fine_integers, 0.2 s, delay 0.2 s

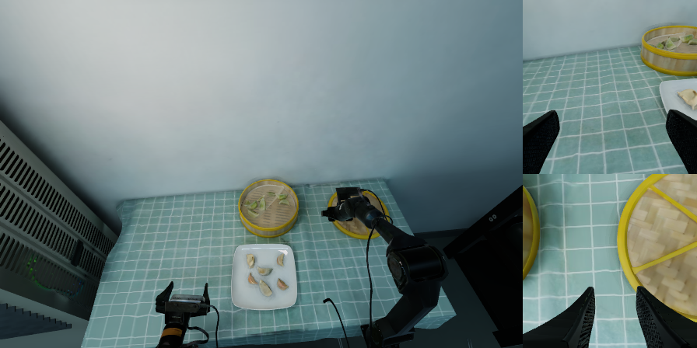R 400 -267 102, 40 0 -92, -7 -100 -4, 38. L 172 272 152, 94 -10 -34, -14 -99 -9, 99. Camera -87 51 953, 65 -4 -75, -10 -99 -3
39951,-26730,10170,-30519,1227,-6395,3758,17175,27173,15170,25536,-2554,18037,9936

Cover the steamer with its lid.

42192,-33702,10101,-30717,2263,-7168,3640,17179,27165,15178,25529,-2548,18035,9940
